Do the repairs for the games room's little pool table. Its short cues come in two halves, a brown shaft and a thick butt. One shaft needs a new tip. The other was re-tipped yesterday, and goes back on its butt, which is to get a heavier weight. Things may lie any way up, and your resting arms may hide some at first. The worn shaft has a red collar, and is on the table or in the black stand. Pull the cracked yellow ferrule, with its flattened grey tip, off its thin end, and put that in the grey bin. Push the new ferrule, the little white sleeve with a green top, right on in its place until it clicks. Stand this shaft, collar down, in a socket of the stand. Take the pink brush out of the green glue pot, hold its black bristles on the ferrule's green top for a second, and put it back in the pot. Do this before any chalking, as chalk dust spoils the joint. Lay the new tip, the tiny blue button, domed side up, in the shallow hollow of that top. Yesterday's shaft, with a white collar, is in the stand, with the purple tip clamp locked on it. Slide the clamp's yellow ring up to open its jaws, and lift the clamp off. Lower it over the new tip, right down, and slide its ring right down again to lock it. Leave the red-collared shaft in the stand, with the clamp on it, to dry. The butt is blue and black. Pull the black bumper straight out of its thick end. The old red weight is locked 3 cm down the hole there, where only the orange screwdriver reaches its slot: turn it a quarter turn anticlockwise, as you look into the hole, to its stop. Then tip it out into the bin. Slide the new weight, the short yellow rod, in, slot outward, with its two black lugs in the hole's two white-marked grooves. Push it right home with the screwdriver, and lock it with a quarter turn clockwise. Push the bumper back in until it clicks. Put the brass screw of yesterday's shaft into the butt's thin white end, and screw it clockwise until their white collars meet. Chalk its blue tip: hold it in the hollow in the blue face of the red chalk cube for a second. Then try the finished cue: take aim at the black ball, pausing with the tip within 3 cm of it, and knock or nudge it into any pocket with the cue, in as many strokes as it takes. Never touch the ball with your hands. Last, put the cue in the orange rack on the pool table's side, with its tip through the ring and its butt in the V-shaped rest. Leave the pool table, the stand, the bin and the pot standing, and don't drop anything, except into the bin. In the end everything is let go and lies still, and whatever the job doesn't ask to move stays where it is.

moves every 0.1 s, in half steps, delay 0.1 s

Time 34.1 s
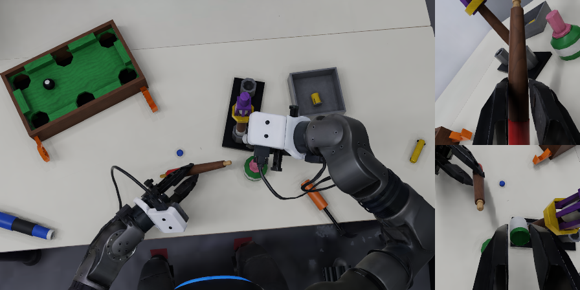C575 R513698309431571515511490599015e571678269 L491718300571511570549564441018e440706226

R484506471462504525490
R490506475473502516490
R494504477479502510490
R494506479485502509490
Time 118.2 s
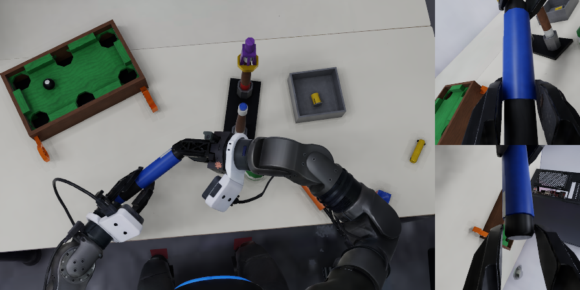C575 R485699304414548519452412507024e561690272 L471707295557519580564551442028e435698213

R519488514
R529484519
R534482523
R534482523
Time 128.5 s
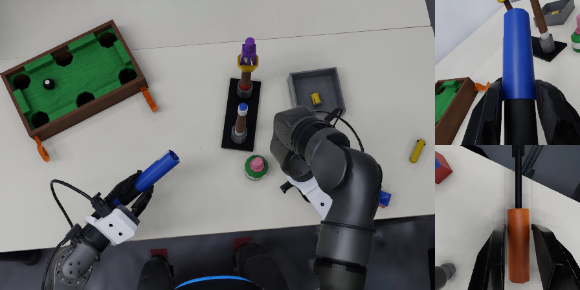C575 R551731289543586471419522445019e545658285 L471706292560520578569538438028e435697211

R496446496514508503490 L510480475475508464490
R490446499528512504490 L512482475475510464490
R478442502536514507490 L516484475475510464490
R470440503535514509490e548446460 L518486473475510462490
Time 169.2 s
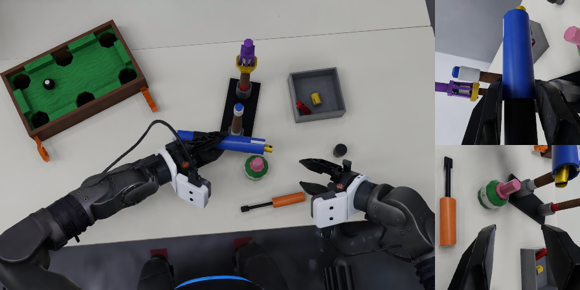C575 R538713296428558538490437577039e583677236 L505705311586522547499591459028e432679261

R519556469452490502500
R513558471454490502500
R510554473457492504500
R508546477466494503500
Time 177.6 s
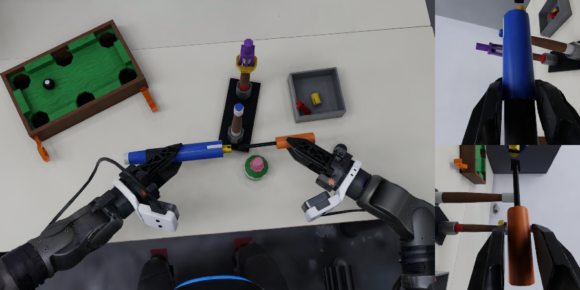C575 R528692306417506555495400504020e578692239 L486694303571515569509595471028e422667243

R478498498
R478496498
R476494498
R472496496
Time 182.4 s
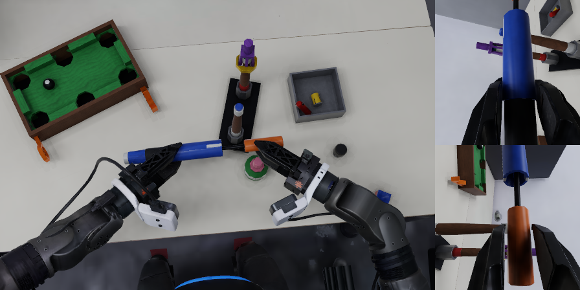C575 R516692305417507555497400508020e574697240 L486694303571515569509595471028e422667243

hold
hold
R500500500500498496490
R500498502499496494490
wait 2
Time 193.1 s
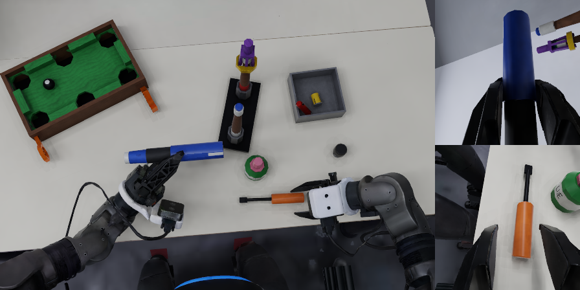C575 R538726286425566502488483598034e581684241 L487692302570459558500582557028e427686249

R520434522496544502500
R522434530496546502500
R520438542496546502500
R522442550496546500500
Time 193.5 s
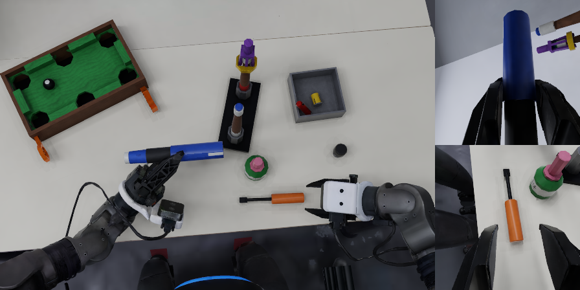C575 R542717288428567518515489598034e584674236 L487692302570459558500582557028e427686249

R521448560496546500500
R521454560494548497500
R520462566494548497505
R520466570492548497505
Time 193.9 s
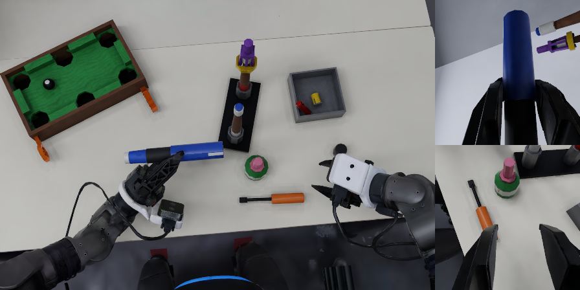C575 R545709299436569535541491591036e584668239 L487692302570459558500582557028e427686249

R518476572492548499500
R520492570488550499500
R516506570486550499500
R516518568482550498500
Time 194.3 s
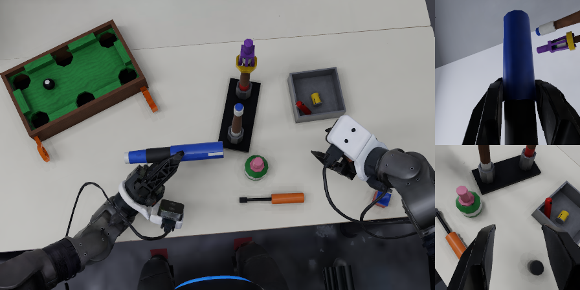C575 R545703313447568550563492578038e583666248 L487692302570459558500582557028e427686249

R517542560478552498500
R517550556478552494500
R513550553483548492500
R510544549487544493500
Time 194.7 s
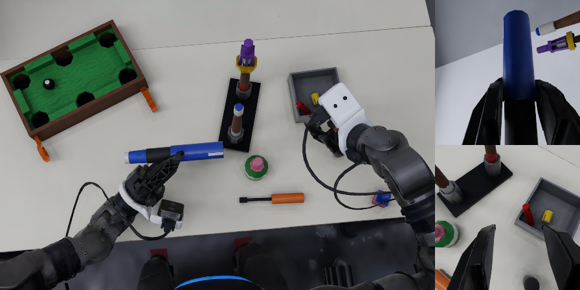C575 R544709324461573556582499558038e579673259 L487692302570459558500582557028e427686249

R509536539490536495500
R507528531494528496500
R504520524498522496500
R500516520498516498500
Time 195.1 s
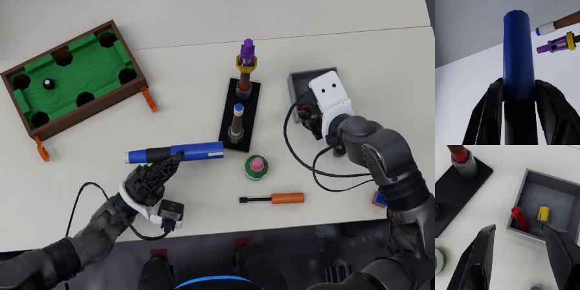C575 R544717329473578557591500542038e574679266 L487692302570459558500582557028e427686249

R498510518500514500500
R500506518502512498500
R499504516502510498500
R498502518502510500500
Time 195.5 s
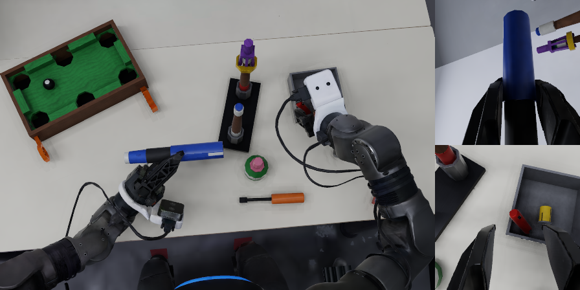C575 R543720331478579558593499536038e571682268 L487692302570459558500582557028e427686249

R498502518502510500500
R499500516502508500500
R499494512
R499490510
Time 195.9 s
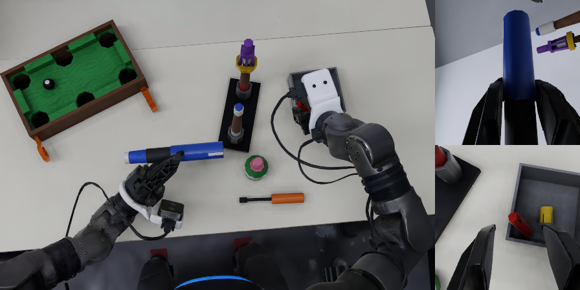C575 R543722332481579558595500532038e570683269 L487692302570459558500582557028e427686249

R499488510
R499488510
R499488510
R499488508
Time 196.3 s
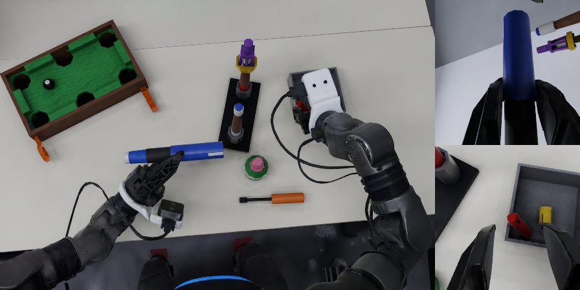C575 R543722333481579558595500532038e569683269 L487692302570459558500582557028e427686249

R499492506
R500494504
R500494504
R500496502
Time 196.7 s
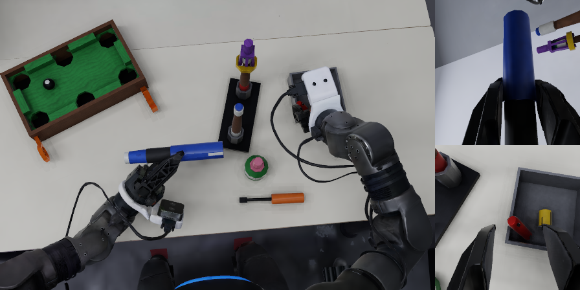C575 R543721333481578559595500532038e569683269 L487692302570459558500582557028e427686249

hold
hold
hold
R500514504
R497528510502502500500
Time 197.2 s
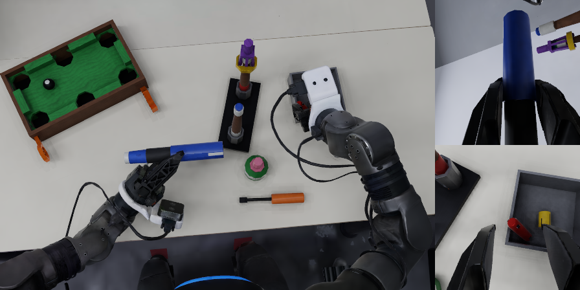C575 R543720334480578560595500532038e569684269 L487692302570459558500582557028e427686249

R499542510
R505544508
R517530508
R526518506
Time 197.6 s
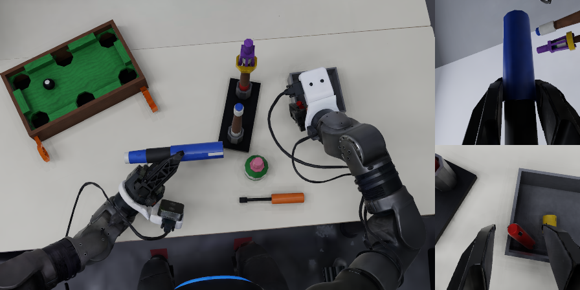C575 R543726336480577561595500531038e568685269 L487692302570459558500582557028e427686249

R534510503
R538506503
R536504503
R532504503
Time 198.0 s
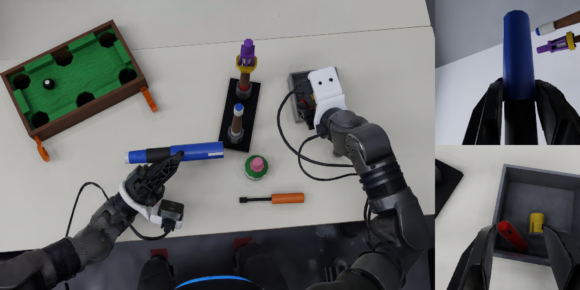C575 R548727337480577560595500531038e569684269 L487692302570459558500582557028e427686249

R526504502
R518502502
R516502501
R520500502
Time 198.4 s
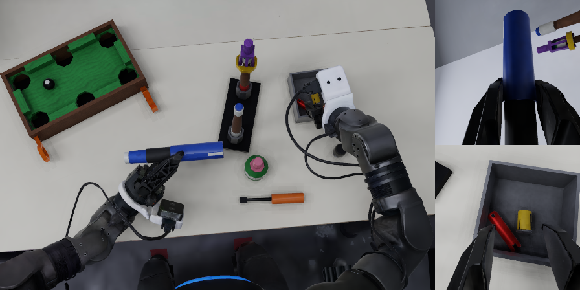C575 R550727337480577560595500531038e570683268 L487692302570459558500582557028e427686249

R524500504
R522500504
R516502501
R512502499
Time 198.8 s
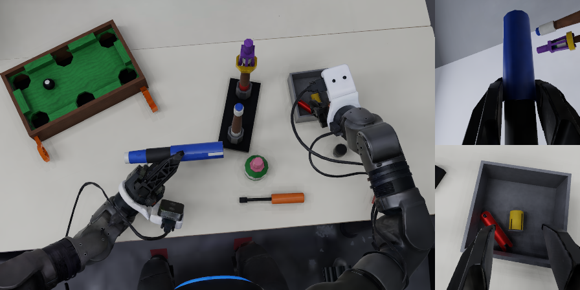C575 R553727338480577560595500531038e570683268 L487692302570459558500582557028e427686249

R508500499
R508502499
R508502499
R506502499
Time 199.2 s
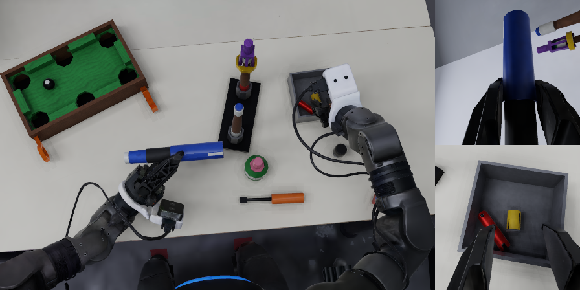C575 R553727338481578560595500531038e570682268 L487692302570459558500582557028e427686249

hold
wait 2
R500470498504500500500
R500440496506500503500
R501434470515500507500
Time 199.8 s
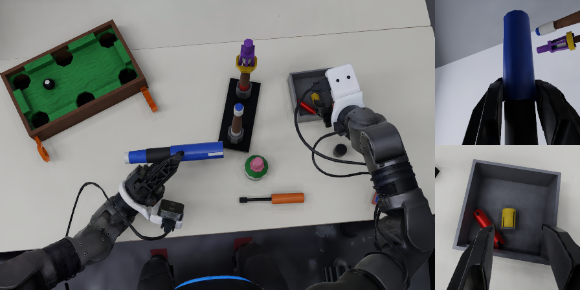C575 R555723338482577562595498530038e573682265 L487692302570459558500582557028e427686249

R505448446523500510500
R497454444529496515500
R494454451535496515506
R498468448533498515506
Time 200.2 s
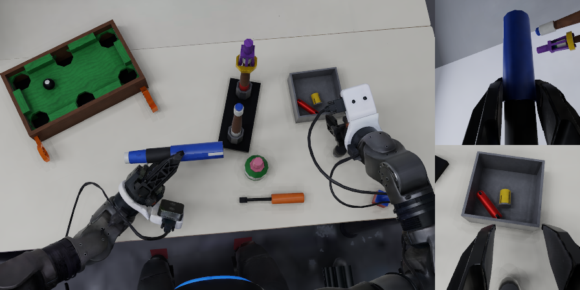C575 R558720326480570569596499529041e580680252 L487692302570459558500582557028e427686249

R505476440533498513500
R501472468527498508500
R504478472530498507500
R509496465528500506500
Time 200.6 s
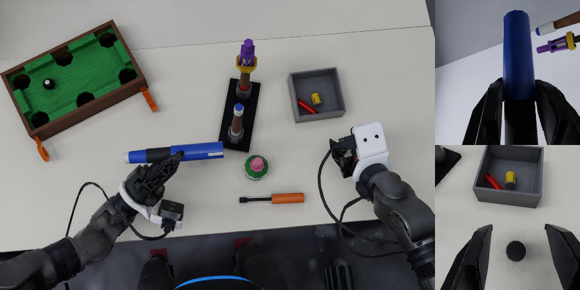C575 R560719316476559577596500529044e583680237 L487692302570459558500582557028e427686249

R516510453524500506500
R513500467524498504500
R510496479518498502500
R507508485516500503500
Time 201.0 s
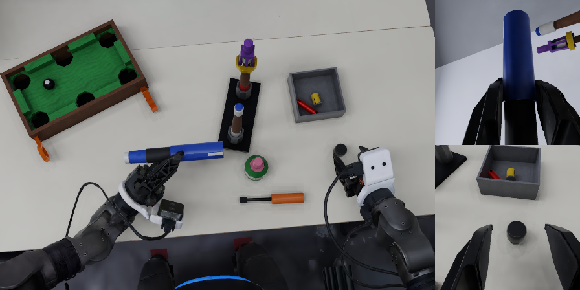C575 R562721309474549583596500530044e581683228 L487692302570459558500582557028e427686249

R509518489514502503500
R507526487512502503500
R505526486508502503500
R505524488508502503500
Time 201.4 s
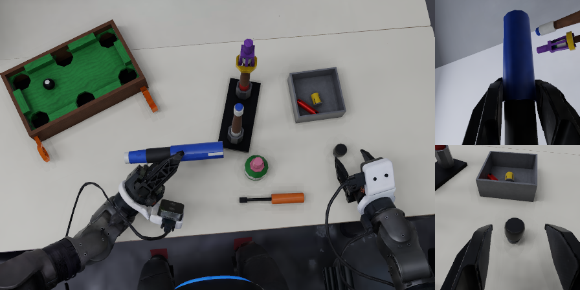C575 R563723308474540588596499529044e579687225 L487692302570459558500582557028e427686249

R505522488508500503500
R505522486508500503500
R503522486506500503500
R501516488
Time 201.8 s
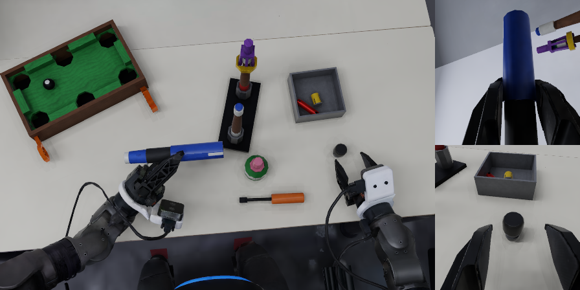C575 R563726308473535590596499529044e577690224 L487692302570459558500582557028e427686249

R501512488
R501508490
R501508490
R501510490
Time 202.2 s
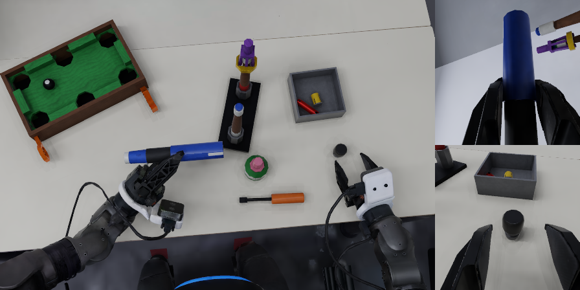C575 R563726308473534590596498529044e576692223 L487692302570459558500582557028e427686249

R501510490
R501508492
R501504494
R500502496
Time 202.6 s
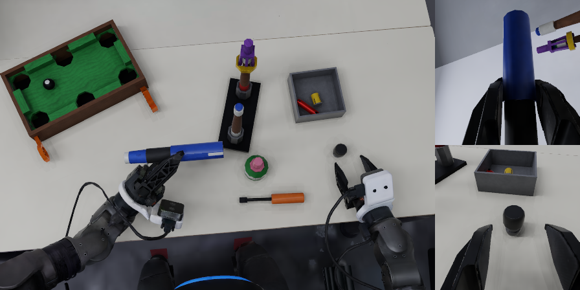C575 R564727307473535590596499529044e576691223 L487692302570459558500582557028e427686249

hold
hold
hold
R495504512
R490508521
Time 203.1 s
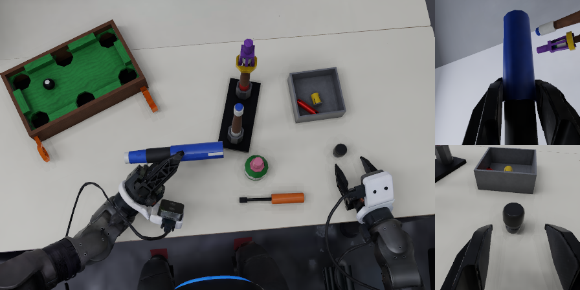C575 R563727307473534590596500529044e576692223 L487692302570459558500582557028e427686249

R489512529
R492518527498502500500
R492518527
R492518527498500502500
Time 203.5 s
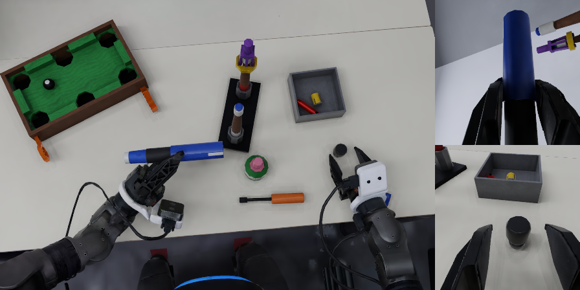C575 R561728312473533591596500529044e575695227 L487692302570459558500582557028e427686249

R497516516498500500460
R499512506498500500460
R500506500498500498470
R500504500498500500477
